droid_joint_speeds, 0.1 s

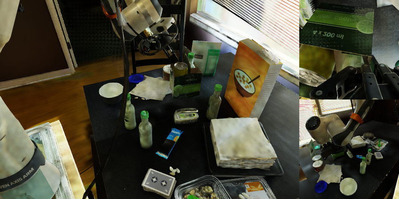R joints 9 36 18 -104 -63 131 93, 651 194 163, 37 -40 -84, 44 87 -22, 8. Camera 144 -402 623, 39 66 -65, 85 -53 -3

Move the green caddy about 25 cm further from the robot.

[-0.09, 0.20, -0.01, 0.34, 0.07, 0.15, -0.55, 0.92]
